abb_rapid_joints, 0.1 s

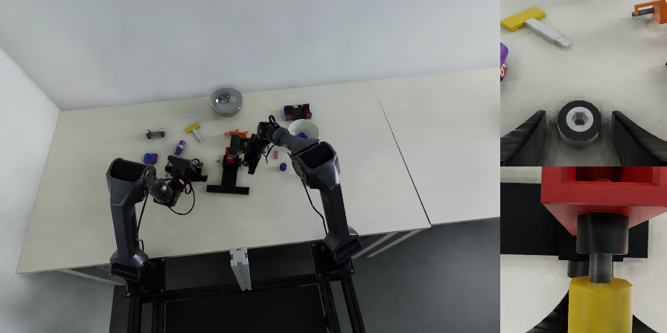R joints 27 126 -83 27 44 -75, 387 -54 27, 5 33 -94, 99 -16 0, 15. L joints -21 124 -34 2 -55 -1, 402 153 14, 79 -32 -52, -37 -93 0, 52. Camera -156 -33 998, 47 -3 -88, -9 -100 -1
T_ROB_R: MoveAbsJ [27.1,126.2,-83.5,26.8,43.7,-75.3], vmax, fine, tool0;
T_ROB_R: g_MoveTo 14.6;
T_ROB_L: MoveAbsJ [-20.8,124.4,-34.3,2.5,-55.0,-0.7], vmax, fine, tool0;
T_ROB_L: g_MoveTo 51.5;

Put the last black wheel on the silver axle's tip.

T_ROB_R: g_MoveTo 0.0;
T_ROB_L: MoveAbsJ [-21.2,125.0,-34.9,1.9,-56.3,-0.3], vmax, fine, tool0;
T_ROB_L: g_MoveTo 52.7;
